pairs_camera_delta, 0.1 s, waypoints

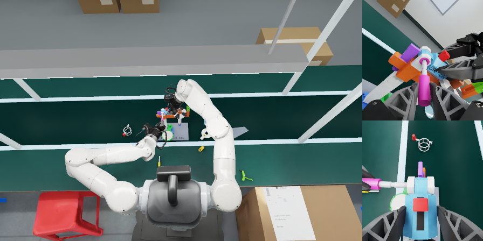R -77 -59 1313, -47 46 75, -2 -86 51, 38. L -118 12 1275, 31 -61 73, 70 -38 -61, 14. Camera 1395, -1 -50 -86

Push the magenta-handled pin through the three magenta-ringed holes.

R: position x=+0 y=+0 z=+0 rotation rx=+0.2 ry=+0.4 rz=+0.0 grip=-38 | L: position x=+0 y=-2 z=+2 rotation rx=+0.4 ry=-0.2 rz=-0.1 grip=-14
